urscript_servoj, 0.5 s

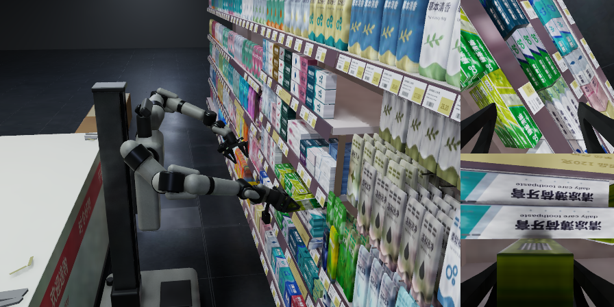R joints 42 121 56 -122 -65 -5 -17, 614 -263 646, 89 15 -42, -17 99 0, 54. L joints -68 86 -65 -130 -8 -3 -43, 464 170 682, 44 -33 -83, -66 51 -55, 76. Torso joints 381. Camera 170 -1780 1429, 12 93 -34, 99 -12 0
servoj([0.7398, 2.1202, 0.9842, -2.1278, -1.1356, -0.0824, -0.2901]) # right
rq_move(101) # right
servoj([-1.1892, 1.5037, -1.1355, -2.2647, -0.1447, -0.0568, -0.7433]) # left
rq_move(40) # left
set_torso([0.381])

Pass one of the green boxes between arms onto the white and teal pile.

servoj([0.7051, 1.6555, 1.0419, -2.3752, -1.3387, -0.3778, -0.3150]) # right
rq_move(55) # right
rq_move(39) # left
